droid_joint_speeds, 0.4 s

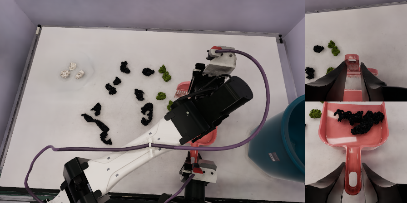R joints 76 76 28 -17 74 63, 202 -134 97, 96 -12 -24, -12 -99 2, 25. L joints -58 133 133 -33 -46 -25, 422 -134 237, 92 -9 -38, -10 -99 -1, 21. Camera 147 2 763, 34 1 -94, 4 -100 1

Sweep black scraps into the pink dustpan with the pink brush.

[-0.19, -0.78, -0.02, 0.21, -0.22, -1.00, 1.00, 0.13, -0.19, -0.34, 0.13, 0.01, 0.00, 1.00]
